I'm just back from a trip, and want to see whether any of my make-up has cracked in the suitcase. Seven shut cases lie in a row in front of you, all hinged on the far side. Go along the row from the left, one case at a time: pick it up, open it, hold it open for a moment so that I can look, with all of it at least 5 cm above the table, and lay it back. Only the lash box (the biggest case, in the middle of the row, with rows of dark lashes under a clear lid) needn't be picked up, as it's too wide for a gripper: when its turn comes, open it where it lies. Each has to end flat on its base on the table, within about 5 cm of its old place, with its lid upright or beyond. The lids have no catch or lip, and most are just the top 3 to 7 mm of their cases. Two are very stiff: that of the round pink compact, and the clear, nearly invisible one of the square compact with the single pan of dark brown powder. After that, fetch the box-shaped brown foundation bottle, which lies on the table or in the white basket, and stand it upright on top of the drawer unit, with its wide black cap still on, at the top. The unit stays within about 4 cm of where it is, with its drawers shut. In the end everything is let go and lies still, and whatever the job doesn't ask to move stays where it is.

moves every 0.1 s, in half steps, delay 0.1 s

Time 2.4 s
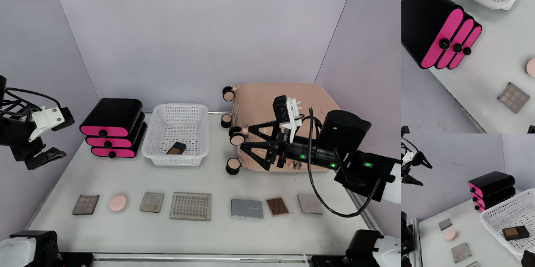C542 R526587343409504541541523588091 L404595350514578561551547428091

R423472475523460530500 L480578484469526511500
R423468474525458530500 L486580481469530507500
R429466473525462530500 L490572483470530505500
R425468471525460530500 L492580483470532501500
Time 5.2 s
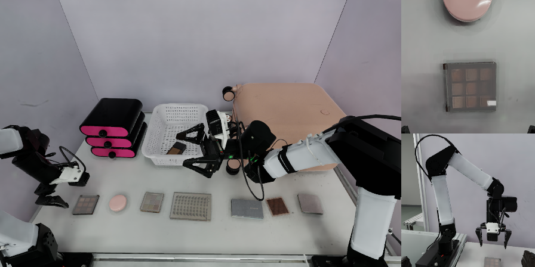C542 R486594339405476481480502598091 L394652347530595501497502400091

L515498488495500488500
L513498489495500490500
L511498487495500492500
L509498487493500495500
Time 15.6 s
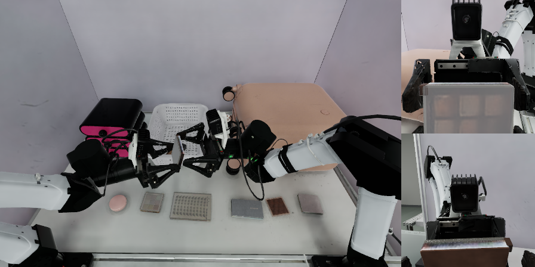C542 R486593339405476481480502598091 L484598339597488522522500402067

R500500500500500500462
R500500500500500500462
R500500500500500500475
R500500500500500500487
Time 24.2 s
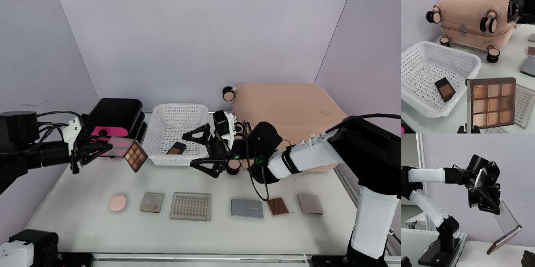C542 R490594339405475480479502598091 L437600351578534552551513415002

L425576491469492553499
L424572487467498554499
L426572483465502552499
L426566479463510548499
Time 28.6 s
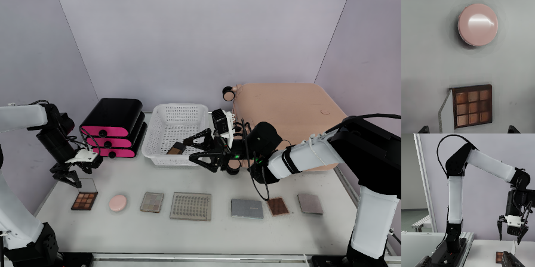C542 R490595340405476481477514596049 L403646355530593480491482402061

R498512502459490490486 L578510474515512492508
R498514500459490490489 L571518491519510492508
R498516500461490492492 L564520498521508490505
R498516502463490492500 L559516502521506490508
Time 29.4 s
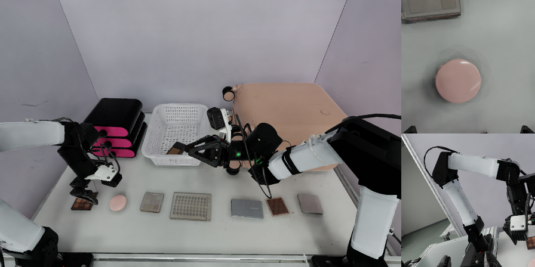C542 R491595339405477481472547584027 L420652346529594484475491404079

R496518504486496497500 L531496511513500491500
R496518502492498499500 L529496509511500491500
R496518502 L531498505511500491500
R496518502 L530498503511500489500
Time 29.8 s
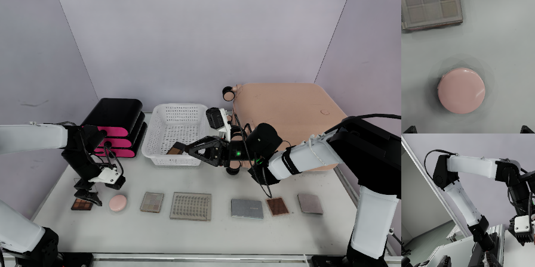C542 R491595339405477481471553580027 L422654346529595486472494404079

R496518504 L529496505511500489500
R496516504 L525492508509498489500
R498510502 L521488510509498491500
L517488508507498491500
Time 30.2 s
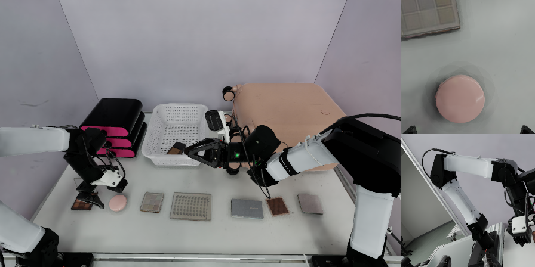C542 R490598340405477481471554579027 L424655345530595487471496404079

R502496498 L517488506507498491500
L515488507505498491500
L515488505505498493500
L510492503503498494500
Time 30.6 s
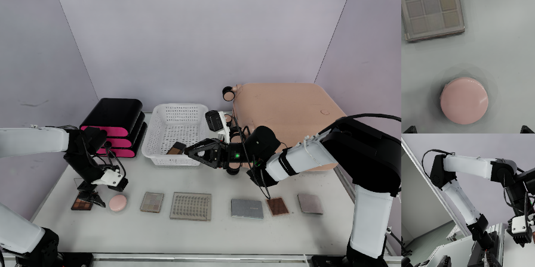C542 R490598340405476481471553579027 L425654346532594489471498404079

L506496501
hold
hold
hold
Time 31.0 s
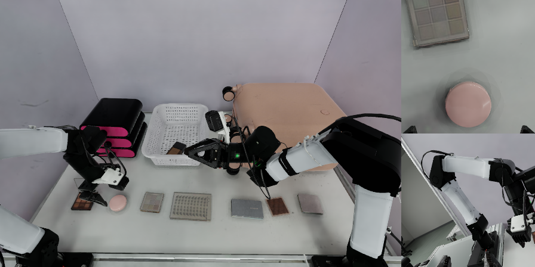C542 R490598340405476481471553579027 L426653346534593490472500404079

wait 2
L498522500
L498540502
L498542502
L500544504
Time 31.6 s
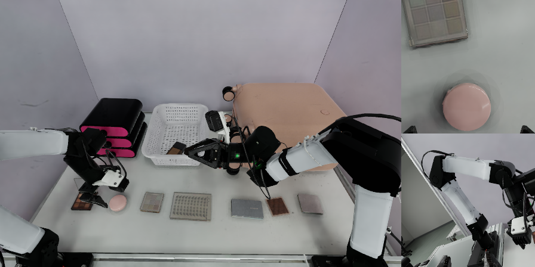C542 R490598340405476481471553579027 L426656345534593490472500404079

L501538508
L501538506
L499534506
L500530504
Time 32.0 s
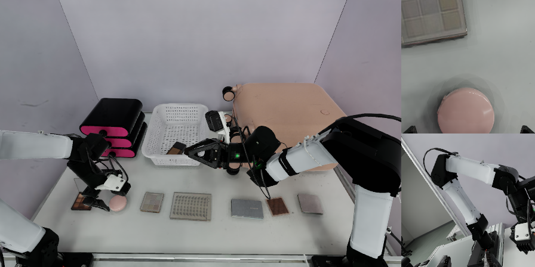C542 R490598340405476481471553579027 L426661346534593490472500404079

L500528504
L500528502
L498528502
L498524500
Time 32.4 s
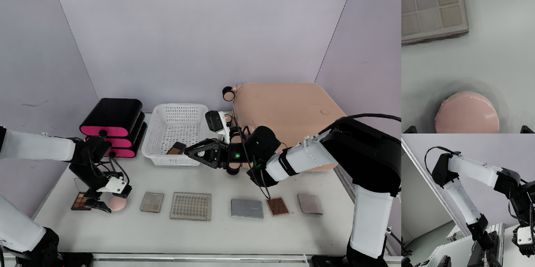C542 R490598340405476481471554579027 L426664346534593491472501404079

L498518500
L500514500
L498510500
L498510498
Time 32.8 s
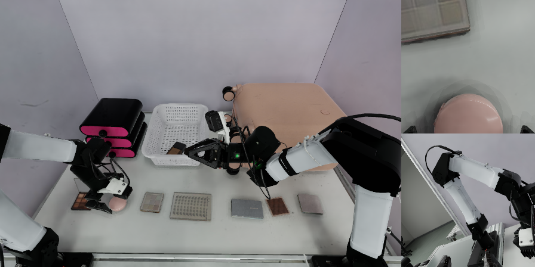C542 R490598340405477481471554579027 L427666346535593492472502404079

L498510496
L498510496
L498508498
L498504498
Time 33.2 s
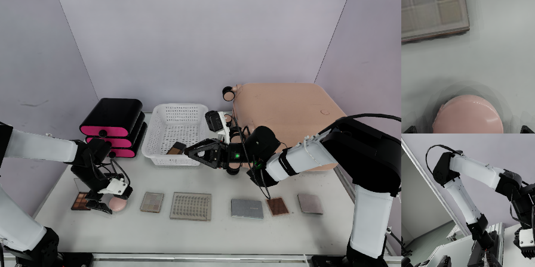C542 R490598340405477481471554579027 L426666346534593490472501404079

hold
hold
hold
L500500502500500502466
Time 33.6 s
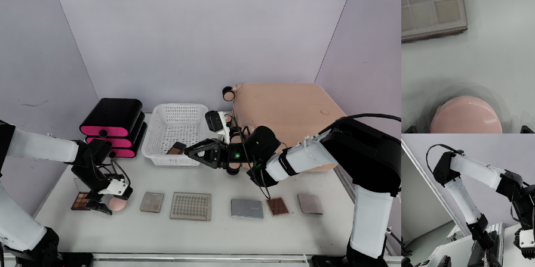C542 R490598340405477481471554579027 L426667346534593490472500404079

L500500502500500502466
L500500502500500502479
L498500502500500502489
L498500502500500502489
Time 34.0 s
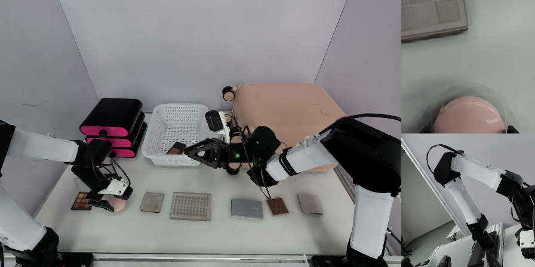C542 R490598340405477481471554579027 L426667346534593490472500404057

L498500502500500502489
L498498502
L498496502
L500480504
L501464508502498500490
L507432511508492495490
L516404519513486489490
L530382523520476480490
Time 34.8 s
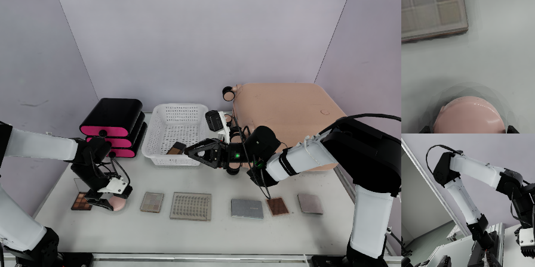C542 R490598340405477481471554579027 L426664346534594490473500404057

L541376526523470470490
L550386521520468462490
L558394518520468456490
L564400518519470450490
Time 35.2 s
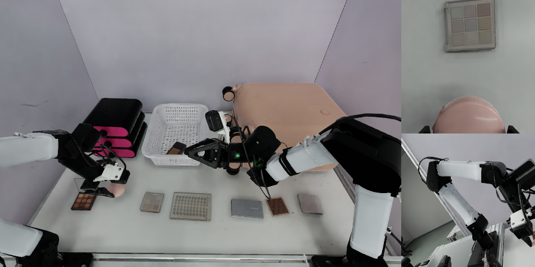C542 R490598340405477481471554579027 L429650350542591506484513402057

L566400522521472446490
L568402521522476442490
L568406515520478440490
L569404511518484438490
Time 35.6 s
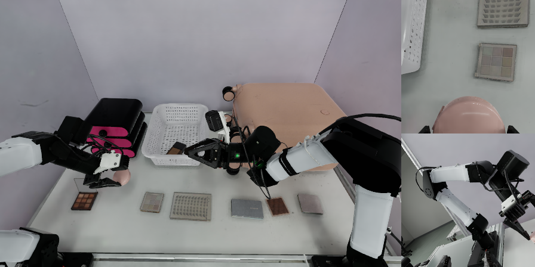C542 R490598340405477481471554579027 L436636353558578523504526403057

L569396509520488436490
L569390503520492434490
L568386497519498432490
L565382487519504432490
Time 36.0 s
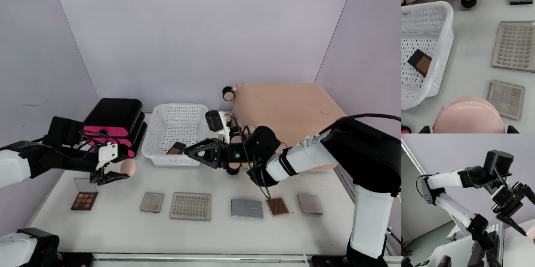C542 R490598340405477481471554579027 L444625353573560533519529406057

L564378482519508432490
L562380472517514432490
L559380462518518434490
L556376456516522438490
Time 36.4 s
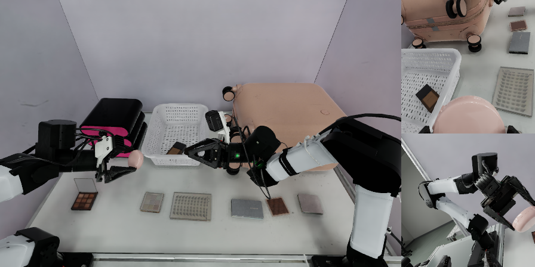C542 R490598340405477481471554579027 L452613350586536535526527407057

L552372453516524440490
L551370451517528444490
L547376449517528448490
L554390452515526452490
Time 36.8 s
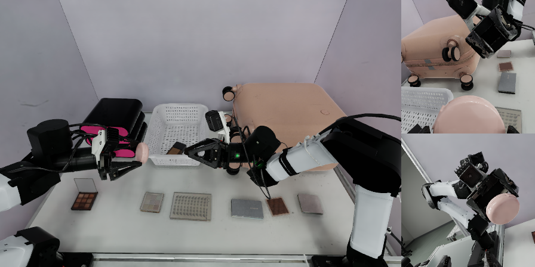C542 R490598340405477481471554579027 L460600344595513527523524406057

L558406456514524456490
L562440472511518467490
L559462488509510473490
L548474501510502479490
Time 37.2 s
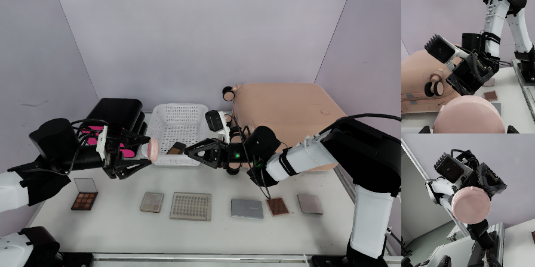C542 R490598340405477481471554579027 L470592338599499512512522403057

L537480506510496481490
L527480507512494483490
L523480506512492483490
L521482506513494485490
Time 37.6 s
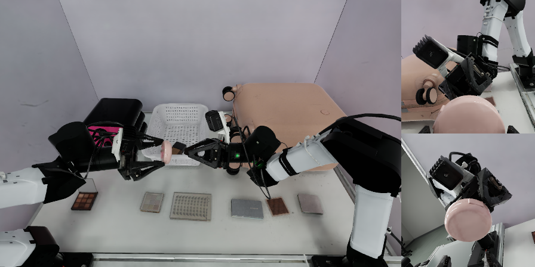C542 R490598340405477481471554579027 L477594338599496510511522403057

L517484504511494485490
L512482503511494487490
L510480501511494487490
L506476499511496487490
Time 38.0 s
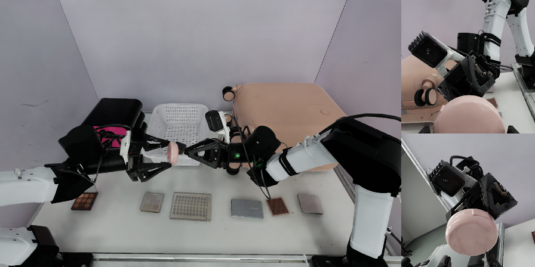C542 R490598340405477481471554579027 L480596339599496511512522403057

L506478499511496487490
L506480501509496487490
L506482499509496487490
L506482499509496487490
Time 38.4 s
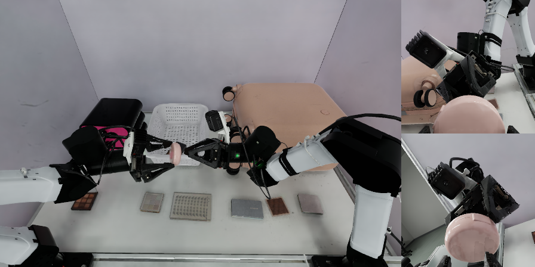C542 R490598340405477481471554579027 L482597339599495511512522403057

L502478498509496489490
L500474498509496487490
L498472498509496487490
L498472498509496487490
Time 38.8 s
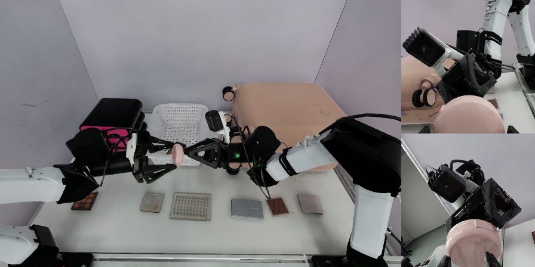C542 R490598340405477481471554579027 L483598340599495512512522403057

L498474496509496489490
L498476496509498489490
L496478496507498489490
L496480498507498491490
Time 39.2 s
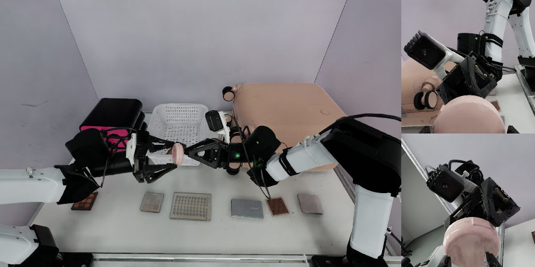C542 R490598340405477481471554579027 L483597339599493512513523404057

L496484500505498493490
L498488500
L498492498
hold
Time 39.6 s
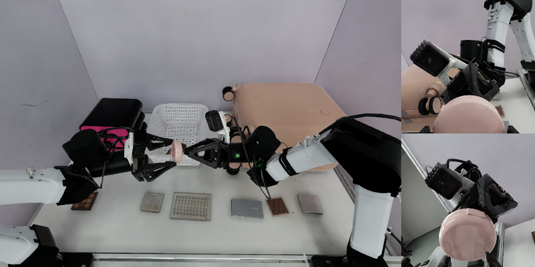C542 R490598340405477481471554579027 L483595339599489513515526405057

hold
hold
R492498499
R486496497
R480494498
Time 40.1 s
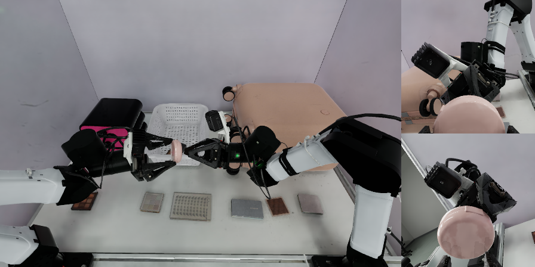C542 R490598340405477481471554579027 L483594339599489513516526405057

R478494496 L502504500
R473490493 L502506500
R471486491 L502506500
R471486493 L500506502
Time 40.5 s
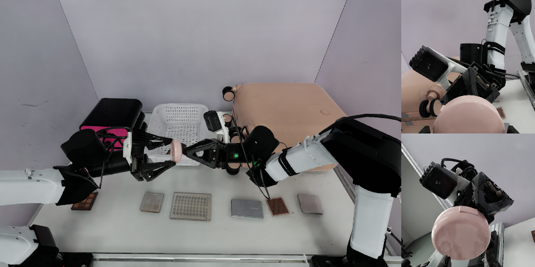C542 R489598340404477482472555579027 L483594339599488513515526405057

R475490494 L500506502
R481494496 L500506502
R483496496 L500504502
R485496495
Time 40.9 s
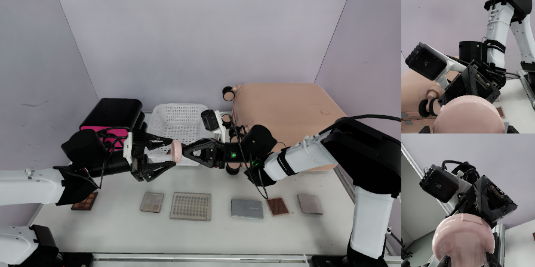C542 R488597340404477482472555579027 L483594339599489513515526405057

R485496495
R485496495
R487498495
R490502499
